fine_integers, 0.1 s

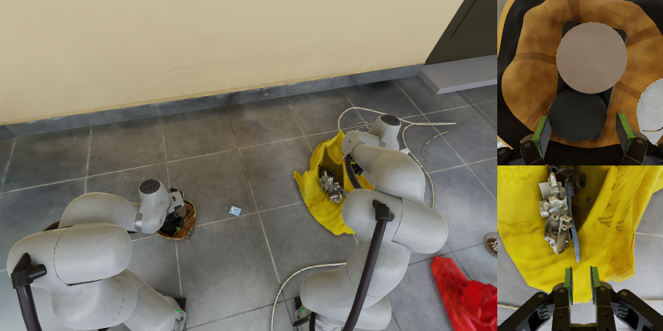R 538 -520 200, 0 0 -100, 38 -93 0, 25. L 348 314 63, 0 0 -100, -27 -96 0, 81. Camera -128 4 1224, 57 -3 -82, -1 -100 3
53785,-51984,20044,30807,6029,-22,2450,34818,31377,6254,-31083,4297,-11,8064

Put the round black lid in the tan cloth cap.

53772,-51966,20058,30818,6030,-26,2473,35487,29737,12259,-31107,4206,-12,8055
